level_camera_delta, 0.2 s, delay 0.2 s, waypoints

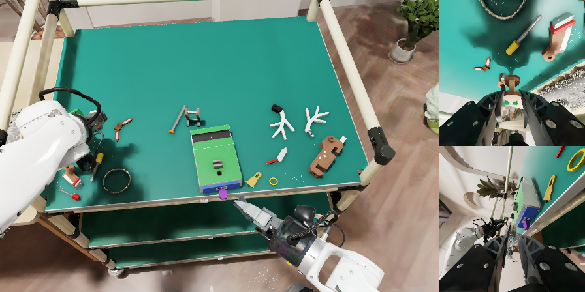R 48 686 267, -78 7 62, 16 98 9, 20. L -317 661 437, -23 79 57, -86 11 -51, 28. Camera 746, 1 86 51, 100 -1 0

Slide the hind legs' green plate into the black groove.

R510450485517510471501 L540430500493489467472
